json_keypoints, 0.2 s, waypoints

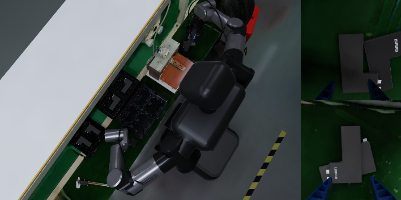R 277 -509 56, -6 25 -97, 97 23 0, 50. L 276 361 41, -2 10 -99, -25 96 10, 41. Camera 139 212 1341, 9 -14 -99, -82 -57 0
{"right": {"points": [283.8, -539.3, 172.2, 242.6, -517.2, 56.2, 311.1, -501.3, 56.3]}, "left": {"points": [278.5, 349.3, 160.0, 268.6, 390.6, 43.7, 284.0, 332.1, 37.6]}}

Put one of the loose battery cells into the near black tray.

{"right": {"points": [283.8, -539.4, 172.2, 242.8, -517.2, 56.2, 310.9, -501.4, 56.3]}, "left": {"points": [268.7, 350.0, 140.3, 258.0, 390.9, 24.0, 273.3, 333.2, 17.8]}}
